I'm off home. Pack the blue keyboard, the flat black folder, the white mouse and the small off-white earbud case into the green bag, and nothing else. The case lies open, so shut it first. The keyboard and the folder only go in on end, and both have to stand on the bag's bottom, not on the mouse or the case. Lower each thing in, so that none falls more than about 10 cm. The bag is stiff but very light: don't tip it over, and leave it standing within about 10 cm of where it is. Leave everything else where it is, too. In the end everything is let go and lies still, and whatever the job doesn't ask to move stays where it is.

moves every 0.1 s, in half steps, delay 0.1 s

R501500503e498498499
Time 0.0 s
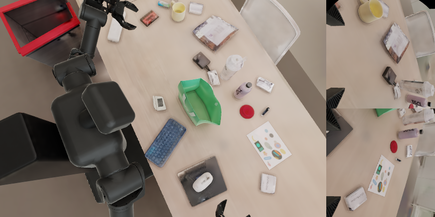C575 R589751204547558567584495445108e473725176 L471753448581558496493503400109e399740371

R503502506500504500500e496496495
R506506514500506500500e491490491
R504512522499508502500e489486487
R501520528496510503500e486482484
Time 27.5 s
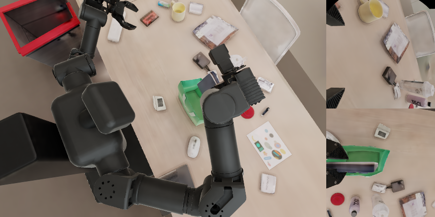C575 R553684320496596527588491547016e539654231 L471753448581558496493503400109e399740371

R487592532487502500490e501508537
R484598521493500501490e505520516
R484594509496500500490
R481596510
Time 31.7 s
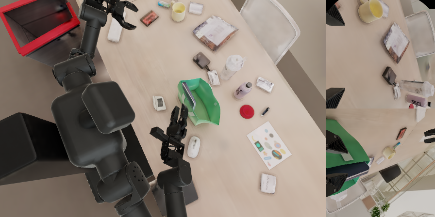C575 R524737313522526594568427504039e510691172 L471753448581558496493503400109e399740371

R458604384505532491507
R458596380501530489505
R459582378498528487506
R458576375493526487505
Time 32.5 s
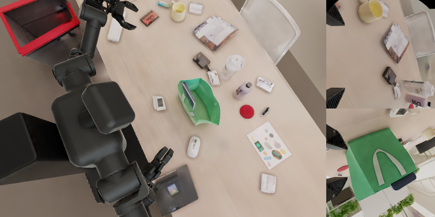C575 R511766263564513575544413478052e498695167 L471753448581558496493503400109e399740371

R460542383483518489500
R464536394484518492500e467510489
R469528418487514495500e469506490
R475522432488510496500
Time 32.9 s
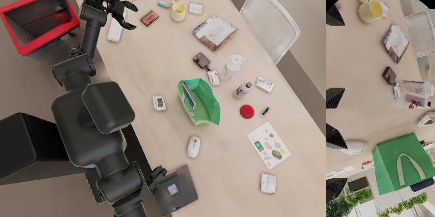C575 R504773241575514564533407482055e493697165 L471753448581558496493503400109e399740371

R480516439489510494500
R484516441489510494500
R480516439488510496500
R477516433488510496500
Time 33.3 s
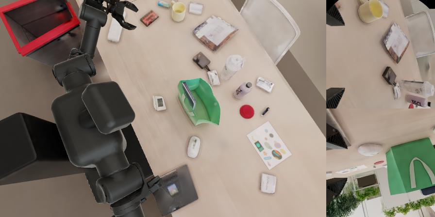C575 R501776228581516557528405487055e486697163 L471753448581558496493503400109e399740371

R473520420486512497500
R472524408482516495500
R467530392479518493500
R465536379477520492500
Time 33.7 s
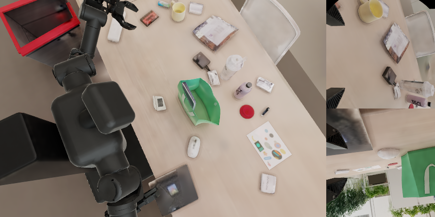C575 R496781211586518547523403494055e472695160 L471753448581558496493503400109e399740371

R471544389479518493500
R477548408480516494500
R493564446489510494500
R506578476496504495500e435562536
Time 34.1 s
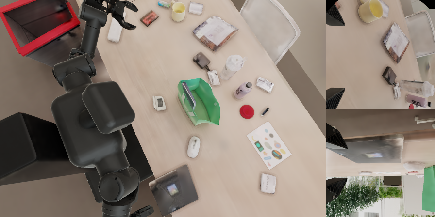C575 R489792189592520533519402506055e454699162 L471753448581558496493503400109e399740371

R514568496e445554534
R514548496
R512524499
R507508504
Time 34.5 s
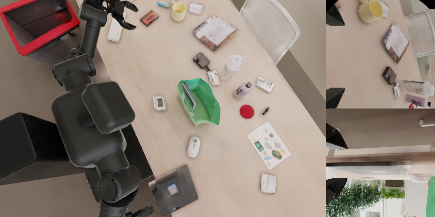C575 R491802189593519532518402506055e447707167 L471753448581558496493503400109e399740371

R503502504
R503500504
R503500504
R503500504
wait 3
R512502504503500490500
R523504508506500480500
